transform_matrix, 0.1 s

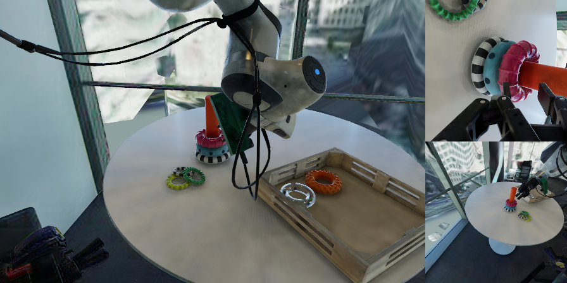R 666 91 106, 6 76 -64, 8 64 76, 38. Camera 203 -438 458, 55 69 -48, 78 -63 0
matrix: -0.994 0.085 0.064 0.666 0.103 0.640 0.762 0.091 0.024 0.764 -0.645 0.106; gripper: 0.038

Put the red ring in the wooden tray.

matrix: -0.997 0.058 0.059 0.665 0.083 0.663 0.744 0.089 0.004 0.746 -0.666 0.101
